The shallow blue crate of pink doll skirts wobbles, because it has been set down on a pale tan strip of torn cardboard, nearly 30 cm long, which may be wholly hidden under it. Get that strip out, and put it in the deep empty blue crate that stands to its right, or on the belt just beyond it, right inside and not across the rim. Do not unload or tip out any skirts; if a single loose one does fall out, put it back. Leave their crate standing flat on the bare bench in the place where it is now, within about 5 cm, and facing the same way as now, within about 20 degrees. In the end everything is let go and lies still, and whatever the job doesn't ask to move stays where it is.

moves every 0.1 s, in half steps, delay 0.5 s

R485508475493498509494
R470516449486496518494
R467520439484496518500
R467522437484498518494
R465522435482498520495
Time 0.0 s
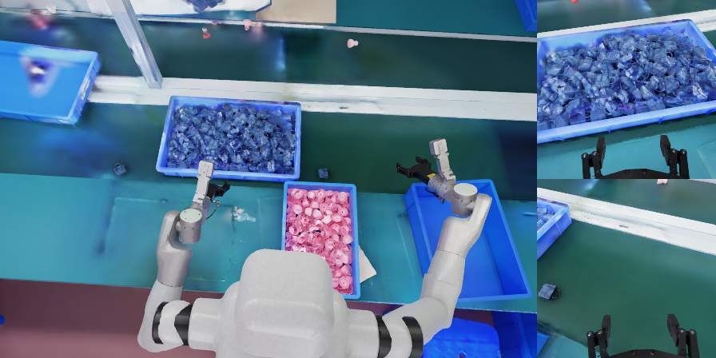C566 R630781388472559576594501534070e619755265 L463784372515558580598502480070e429775251

R467522437482496520500
R467520437484496518494
R467520437482496520494
R467520439482496520500
R469520439482496518495e518486460
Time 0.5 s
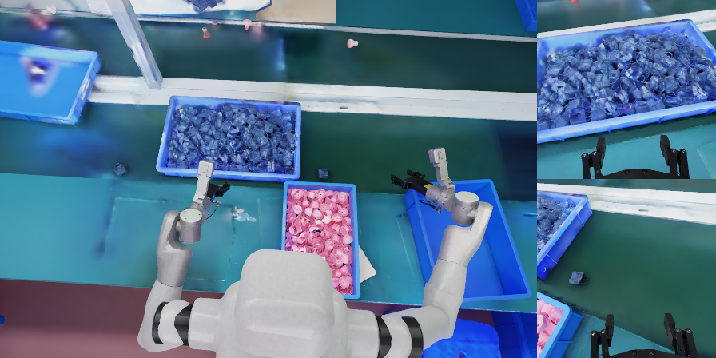C566 R622785376461562568592519535062e619756259 L463784372515558580598502480070e429775251

R467518435480496520495e521480457
R475522440481496514500
R473520441480496516500
R467516435476496521500
R479512452482498516500e523472473
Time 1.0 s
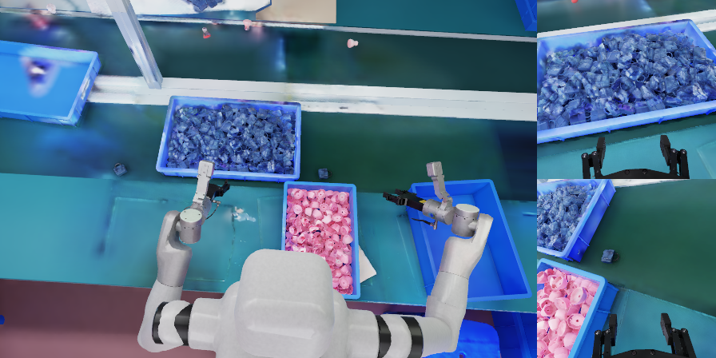C566 R613789361447563557585541533054e620756251 L463784372515558580598502480070e429775251

R479510452480498516495e530464479
R479516438472496519495
R479516434466496522500
R481510442466496522500
R486504449468496520500e535450504
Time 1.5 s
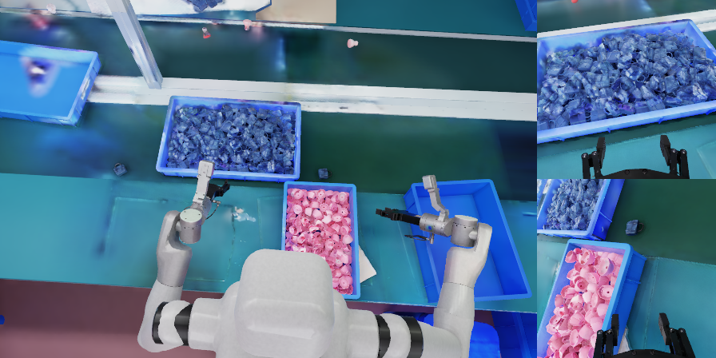C566 R605793347434561544575561527050e623753244 L463784372515558580598502480070e429775251

R489504457472496517500e541438508
R500508466479496508500
R496510478486498504500
R487506489490500505500
R485510490492498503500
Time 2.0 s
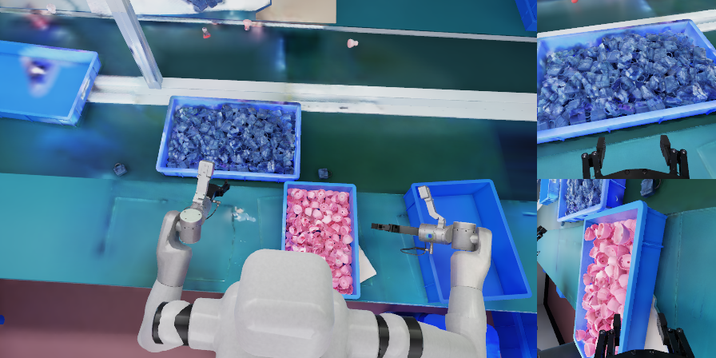C566 R598794333421555527560579512045e629745241 L463784372515558580598502480070e429775251

R487506493494498503500
R489506493494500503500
R491506493494500503500
R489506493494498503500e509482509
R491504495e511478511
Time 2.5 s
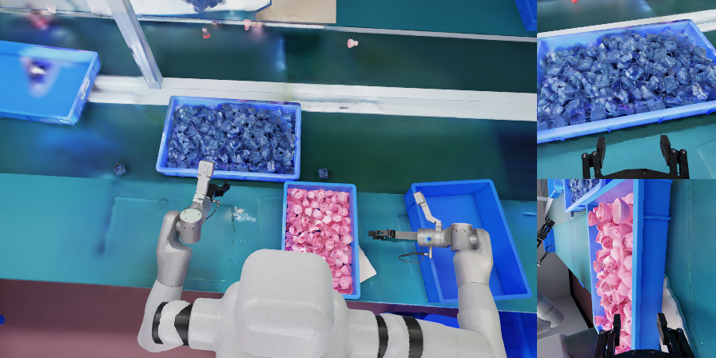C566 R595796326416552518553585501045e634737242 L463784372515558580598502480070e429775251

R500504498
hold
hold
hold
R482514504500500500495
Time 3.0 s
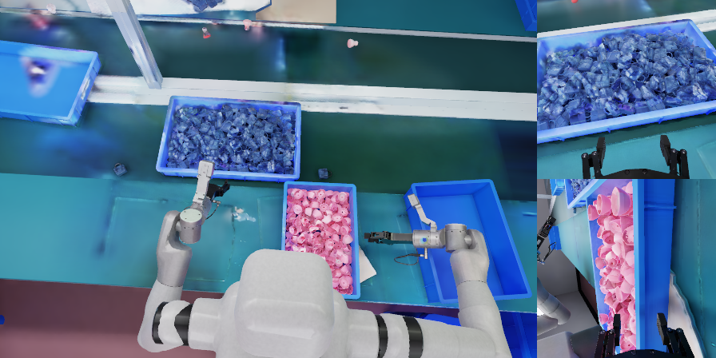C566 R592797325414549515549587497045e635735244 L463784372515558580598502480070e429775251

R462526506500500500495
R446530506498500504492
R447530508500500504494e489520513
R464518506500500502460e502496514
R488508499500498498463
R500500502500498500476
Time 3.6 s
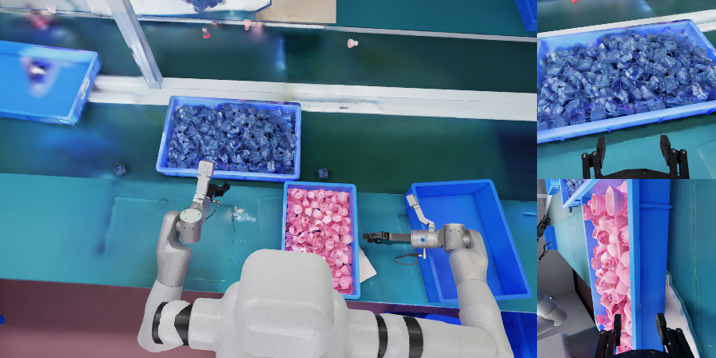C566 R590800325415551515551586497043e636735244 L463784372515558580598502480070e429775251

R504502502500500500485
R504502502500502500485e513476511
R502502502500502498485e515472512
R504502502
R504502502
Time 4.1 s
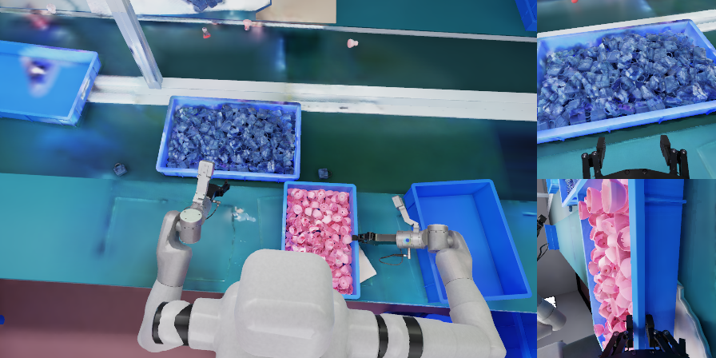C566 R582804326414549514549587497016e634738246 L463784372515558580598502480070e429775251

R498486502499500490490
R494466503498500482490e524442497
R464468502501500488487e520450502
R440480503502498496487
R418488501500498504487
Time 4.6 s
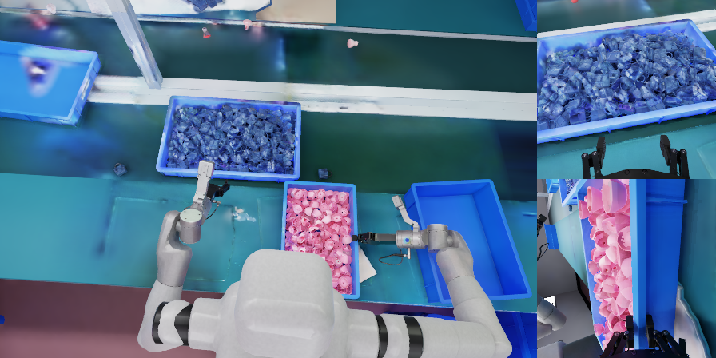C566 R581804326414550514550587497015e636735247 L463784372515558580598502480070e429775251

R403486499501498508490
R403484499501498508490e496510515
R403484499501498508490e496508521
R405484498501496506490
R405482500499496506490
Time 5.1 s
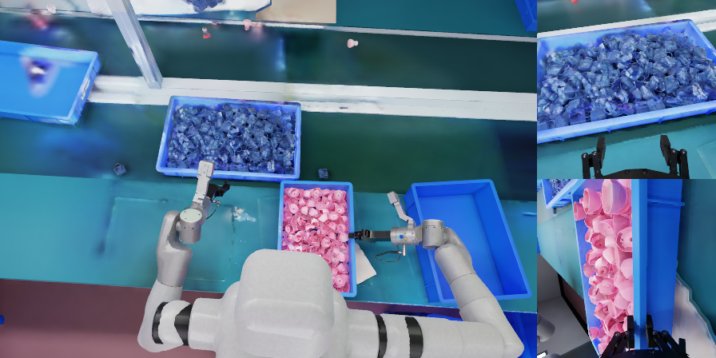C566 R577802327421559515559580495013e638730247 L463784372515558580598502480070e429775251

R403482497499498508490
R401482499501498508490
R411490496499498512490
R421496493498496516490e482526520
R451508491498498516490e487518513
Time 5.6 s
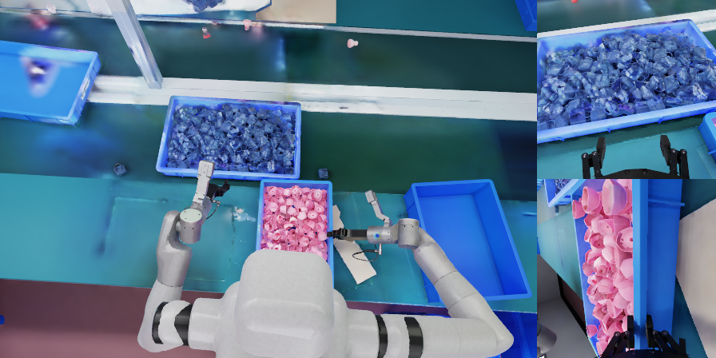C566 R560802328421559515560580496013e636734250 L463784372515558580598502480070e429775251

R473514493500498518490
R485518492498500518490
R485522490496500519490
R483510490496498515532
R483504490497498506532
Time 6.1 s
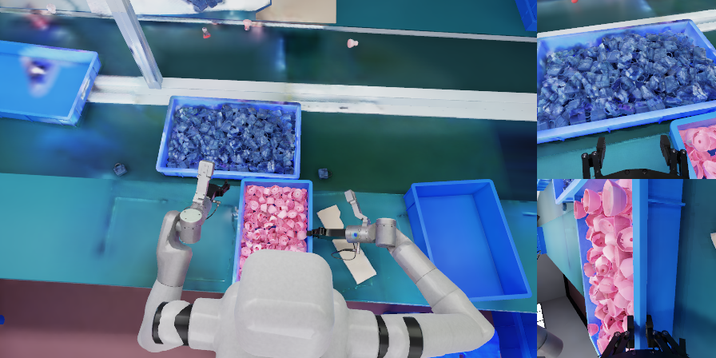C566 R542803330418555515556583497013e631743253 L463784372515558580598502480070e429775251

R500500500500500500527
R500500500500500500508
R502496502
R496500496
R495502494
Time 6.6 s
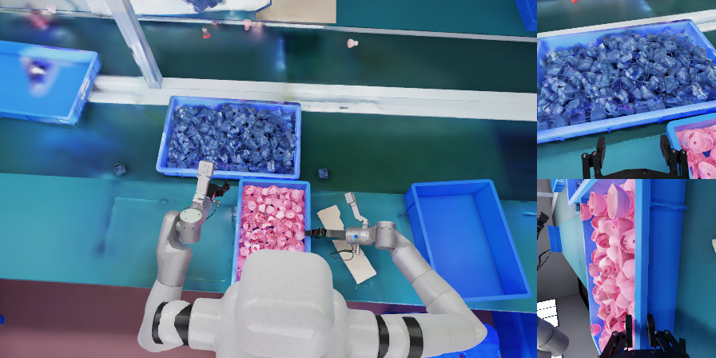C566 R541806331413547516548588499027e629746253 L463784372515558580598502480070e429775251

R495500494
R495502494
R523488491500500498500
R553474490
R547478493502500496500
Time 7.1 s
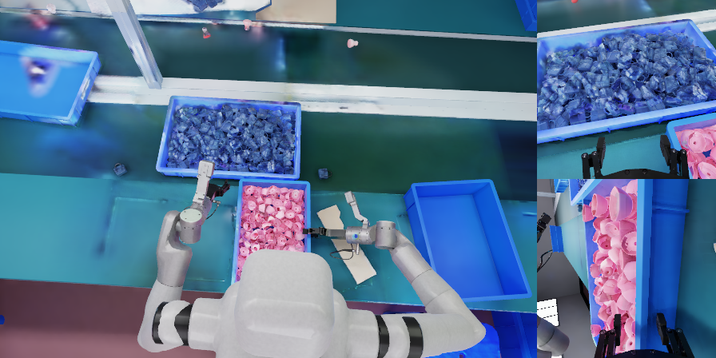C566 R542806331413547516547588500044e629746253 L463784372515558580598502480070e429775251

R531496505510494485500
R520502518519490476500
R519500530525492473500
R515498530527492473500
R515502530525492471500e508484515
R514502533523492471500e504488520
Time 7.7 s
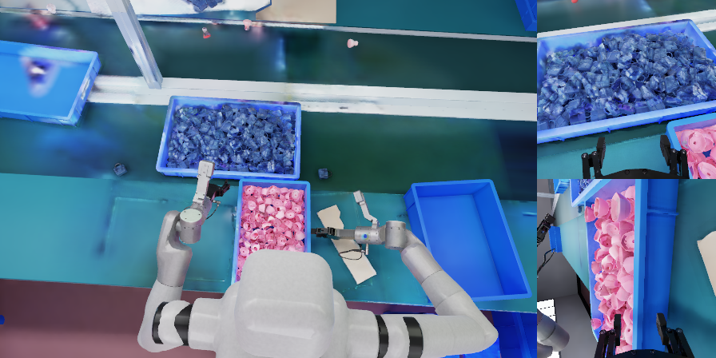C566 R549803330414549517550587502044e632741252 L463784372515558580598502480070e429775251

R514504539521492470500
R511504543519494468500
R503504544517494468500
R499504546517496468500
R500506550514498466500
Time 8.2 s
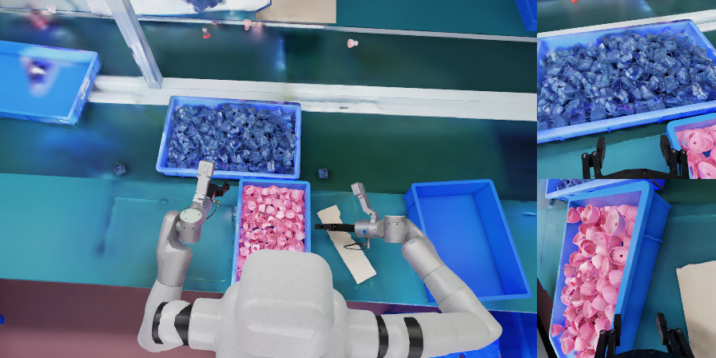C566 R554805338428565523569568523044e634738255 L463784372515558580598502480070e429775251

R498506551512498466500
R496506555512498466500
R498508557510500465500
R496518551510500467500e468510560
R493528547511498471500e472504555
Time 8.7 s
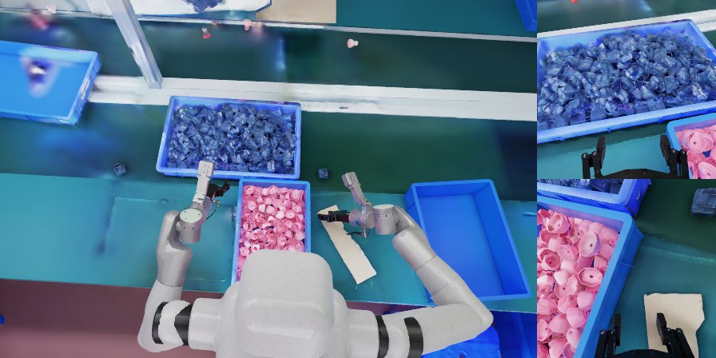C566 R559808350450580533585539535044e631741261 L463784372515558580598502480070e429775251

R499538524506498481500
R496544504
R501542476
R506534459496496500500
R508520443498492500500e531476472
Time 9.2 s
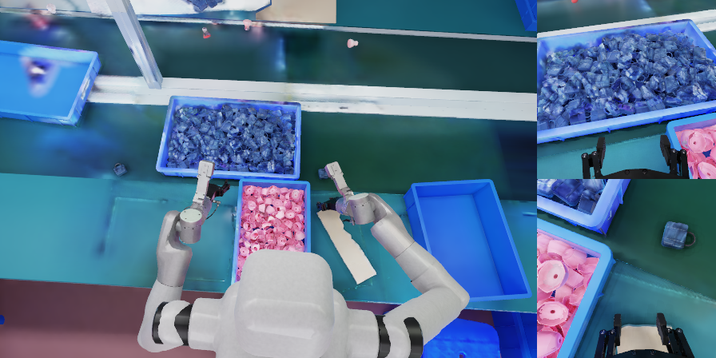C566 R561812363478588541593506537044e623747272 L463784372515558580598502480070e429775251

R513508434498492500500e538470466
R514504428498492498500
R512504428498492498500
R510506426498492500500
R512506426498492500500
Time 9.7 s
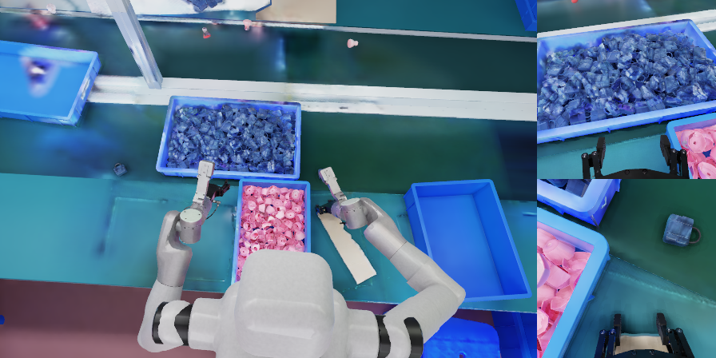C566 R561820361481588543592501539044e623747273 L463784372515558580598502480070e429775251

R512506426498490500500
R510504426496488500500
R510504426496488498500
R510504426498488498500
R506502427498488500500
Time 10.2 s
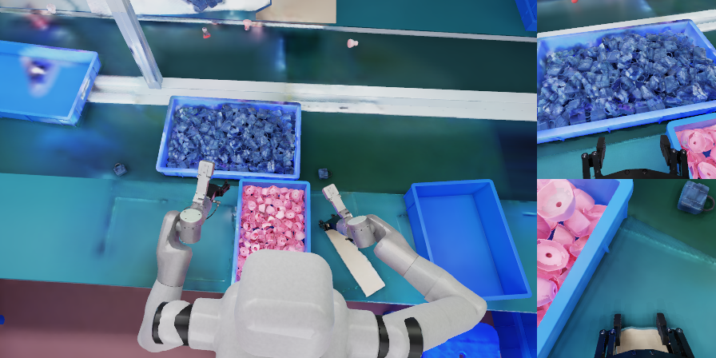C566 R563820346478588542589500545044e631740264 L463784372515558580598502480070e429775251

R509500433496490500500
R505500455496494500500
R496464486
R487426509
R492440517
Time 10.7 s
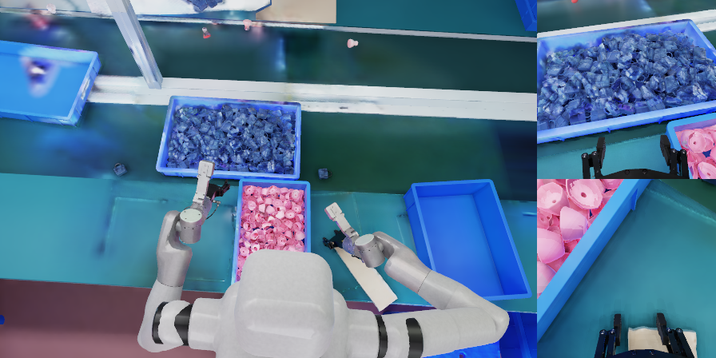C566 R565820330474588540584500554044e637732257 L463784372515558580598502480070e429775251

R497478508
R502500496
R499500494
R499500494
R499502494
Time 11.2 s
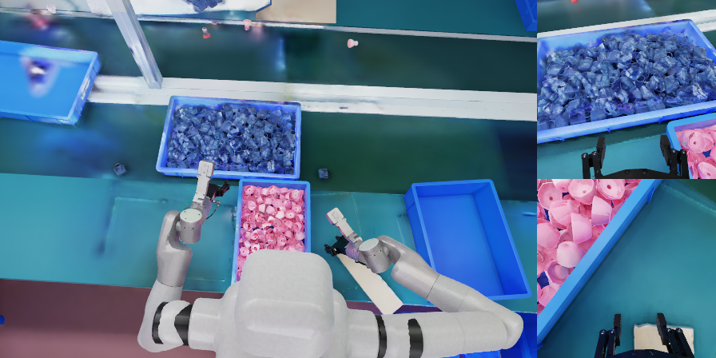C566 R564812325472589537582501557044e639725254 L463784372515558580598502480070e429775251

R502502496
hold
hold
hold
hold
R495494511516496498500 L509508489513500493494
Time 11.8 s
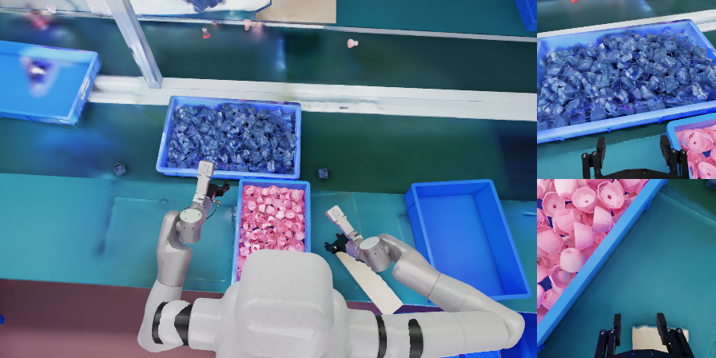C566 R564811326472588538582501557044e640724254 L463784372515558580598502480070e429775251

R492488521534494496500 L519514476525502487494
R488490517536494498500 L524534459525504485490
R489494511534494498500 L523536457525504485493
R493494511536494496500 L521540451520504482489
R492494505536494496500 L522540447516504478492
R499496488533496492500 L516538442508506477491
R507500473533500488500 L515536438501508474495
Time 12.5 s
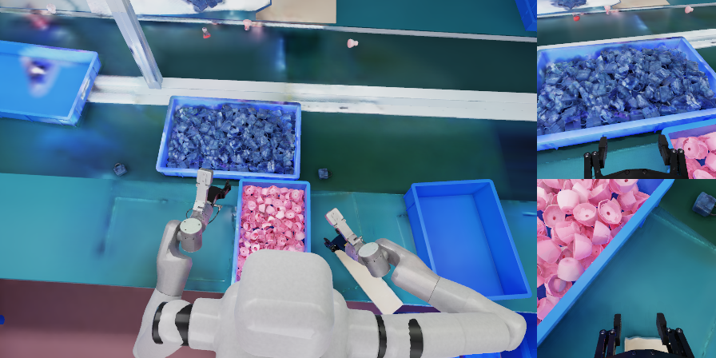C566 R563808330473582551580490559044e640724253 L465784371519545587598498479064e427773242

R512502448530502485500 L506530441493510475495
R519506432528504481500 L501526439485512473500
R520510421520506480496 L495516450484510480500
R521510419516508482500 L493512458484510484500
R516510430512506485500 L496508466487508487500
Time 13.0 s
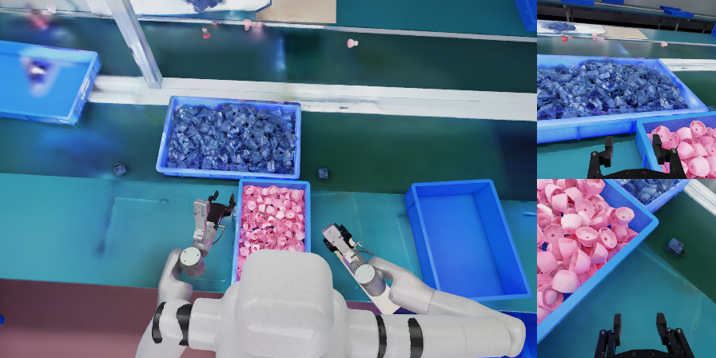C566 R563804333474560575576465554044e640725249 L471790359530525592595483473050e427766224

R518512430510506485500 L495508470485508490500
R522508427510508483500 L497506470483510488500
R522510423510508483500e487518459 L493504471485510490500
R520510423510508483500e485520451 L495506472485508490500
R525514419508510481500 L495506472483508490500
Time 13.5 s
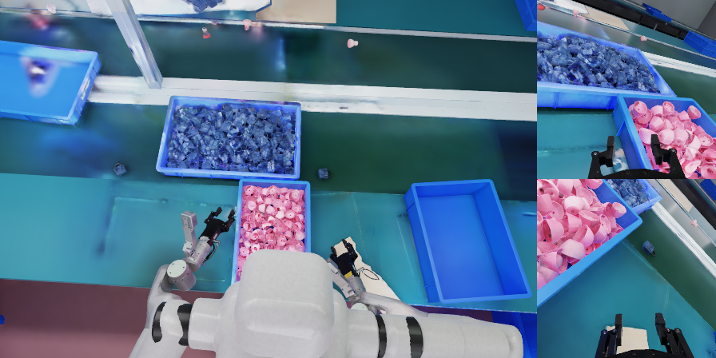C566 R568802318487543589570440539041e639727244 L472794347544528585586461468047e424759215

R521512421506508483500 L495504474485508490500
R522508423508508483500 L493504475485508490500
R529510416506512481500 L493506475483510488500e474482505
R530516408502512482500 L493506477483510490500e475484509
R528516410504512483500 L494508479481508492500
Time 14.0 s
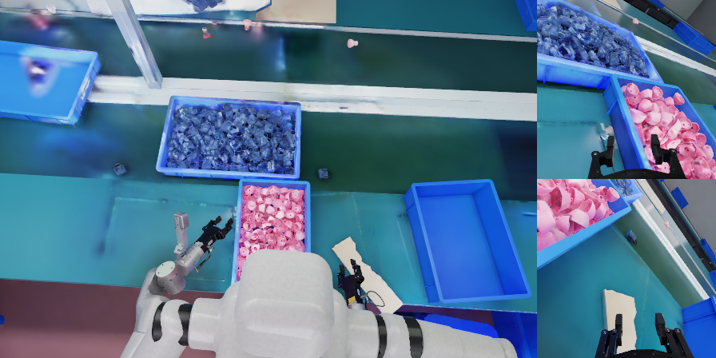C566 R574802302500532595562425525041e636731235 L471796339554534577579447468047e420754214

R531514414506514481500e423476382 L494506481481508490500
R533514416504514481500 L492504483483508490500
R535514416502514482500 L493504487483508492500
R533510420504514479500e391472407 L495504490483508492500
R536512422504516479500e372474414 L493502493483508492500
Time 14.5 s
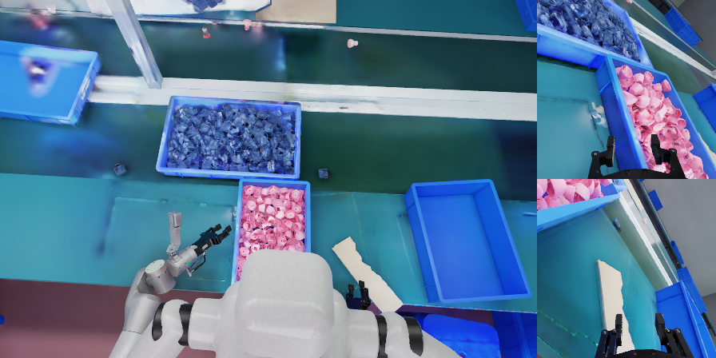C566 R580801286510520597551415512041e627731213 L471797333564539566570434471047e415751214

R544518423500518478500 L491502495481508492500
R550522426497520476500 L492500497481508492500
R544518439498516478500e386498466 L492500501483506494500
R550532464484520480500 L494502503479508494500
R553542486476522481500 L496502504477510492500
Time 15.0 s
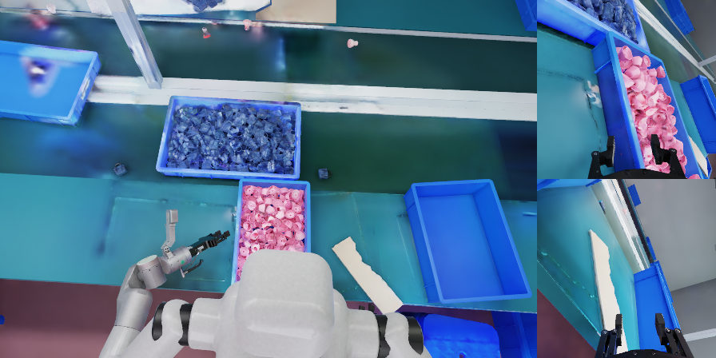C566 R587802268521509597536407501041e606726190 L470798328572543554561424478047e411750218

R536524500485512488500 L497502506485506496500e459478545
R519524506493506495500e472514501 L503504508492504497500e458470537
R511530507e470524505 L508512499490506499500
R509534505498504498500 L508510503492504499500
R507528505 L509506505
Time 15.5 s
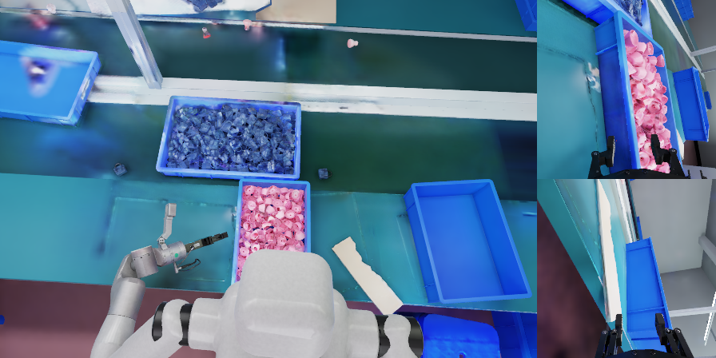C566 R598808256536510593518402503041e582724180 L469798327579546540554416490047e406750225

R505522506 L506504503496500498500e476478523
R504520504498502498500 L506502503e473470525
R504518504 L502510498496504502500
R504516502 L504508498496504500500
R504516502496500500500 L504502502
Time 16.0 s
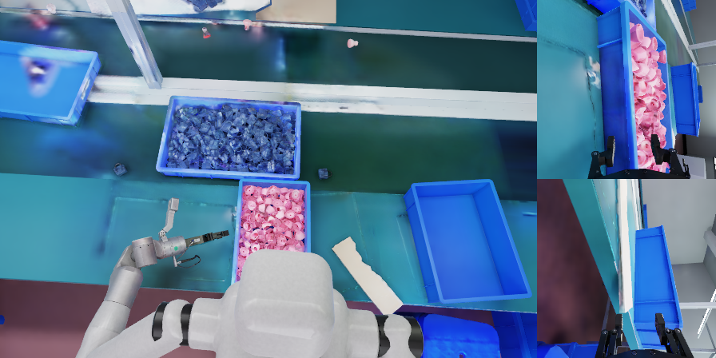C566 R602815257541513590514401508041e577728181 L470800328582547534551414495047e400747233

R504516502 L504502502496500498500
R504510500e486506502 Le487486513
R504506498e486504502 Le487486511
R502502496
hold
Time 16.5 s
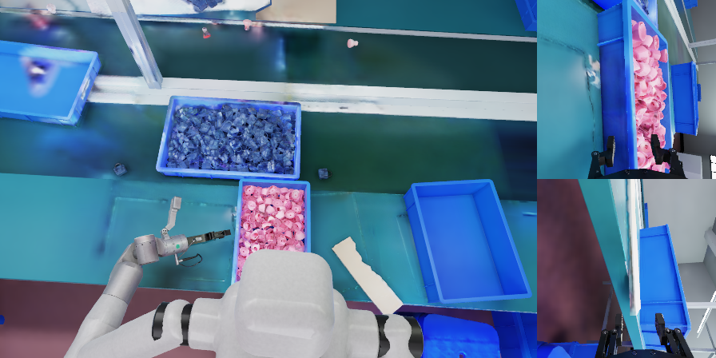C566 R603819258541514590514401509041e577732182 L472800329583547531550414497047e397744237

hold
hold
R507502513502502496500 L513508505500500500495
R515502530505502493500 L525516511500500500495
R521502540507500493494 L534516514502500500494
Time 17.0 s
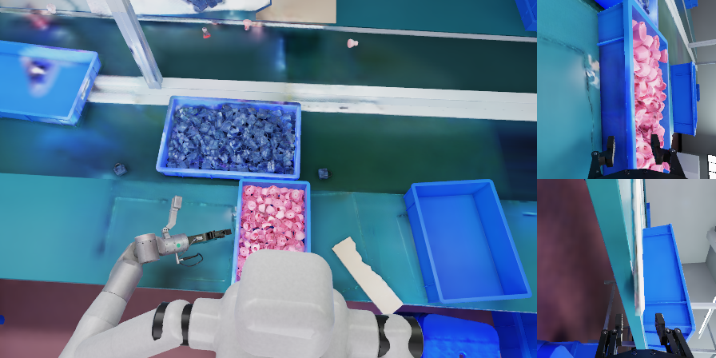C566 R603820259541514590514401509041e575734183 L472800329583547531550413498047e396744239

R521500542505500491494 L534516516
R523500542505500491493 L536516516502500500494
R521500542507500493500 L536516516
R515500527504500496465 L521506512500500500461
R507500511502500498467 L509500507500500500463
R502500504500500498480 L503498506502500500477
R500502502500500498491 L498504504502500500487
